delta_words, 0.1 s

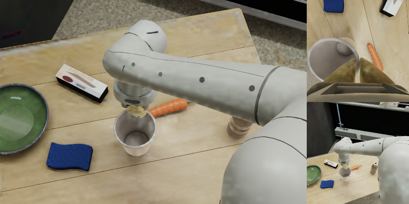R -40 909 400, 0 100 1, 10 -1 99, 9. Camera 1071, 0 91 42, 100 0 0

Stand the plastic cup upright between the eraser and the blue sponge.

R left 64 down 2 away 29 tipaway 0 close 9
